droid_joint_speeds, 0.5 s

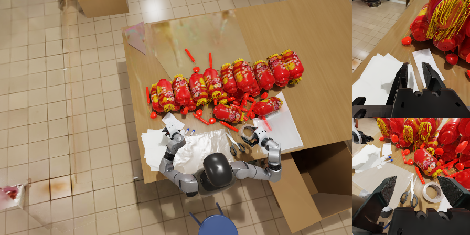R joints 37 -63 -97 -34 64 83 57, 165 -277 234, 73 32 -60, 37 -93 -4, 82. L joints -46 35 -20 -14 -95 43 85, 371 144 108, 75 22 -62, 28 -96 0, 28. Camera 46 196 1346, 28 -9 -95, -30 -95 0

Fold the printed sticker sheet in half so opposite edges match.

done
